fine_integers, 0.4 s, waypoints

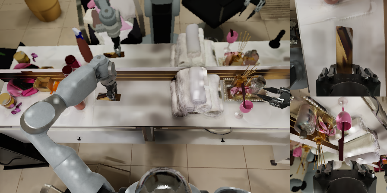R 461 -444 276, 59 59 -55, -70 71 1, 44. L 541 265 81, 1 -1 -100, 100 -10 1, 45. Camera 5 2 1155, 45 8 -89, 3 -100 -7
46124,-44373,27623,-8240,20252,4592,4369,54129,26531,8120,23212,21015,-34,4463

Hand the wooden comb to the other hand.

46151,-44295,27550,-8234,20251,4583,4438,54129,26531,9120,23275,21051,1,0
